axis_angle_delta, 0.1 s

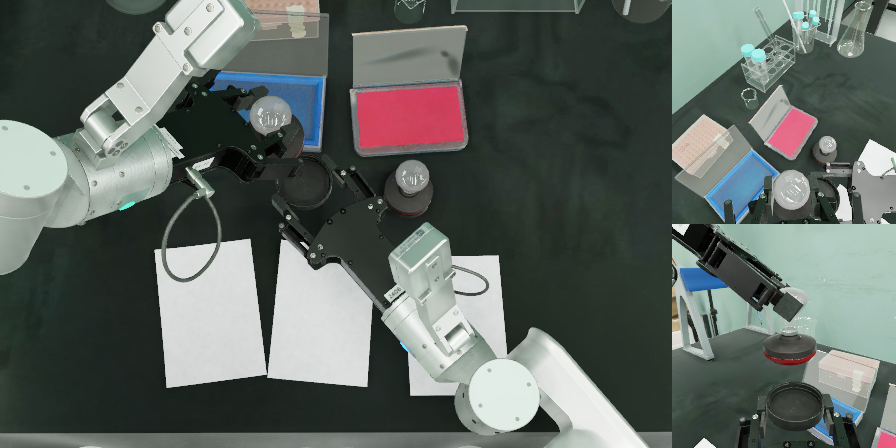R 415 42 138, 74 68 1, 68 -74 0, 52. L 440 75 234, 54 -55 -64, -72 -70 -1, 34. Camera 150 8 859, 31 1 -95, 4 -100 1

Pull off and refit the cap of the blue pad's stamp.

right position: 1.2 1.5 0.2; rotation: 0.30 -0.95 0.10 0.2; gripper: 1.1
left position: 0.0 0.0 0.0; rotation: -0.78 0.56 0.28 0.3; gripper: 0.0
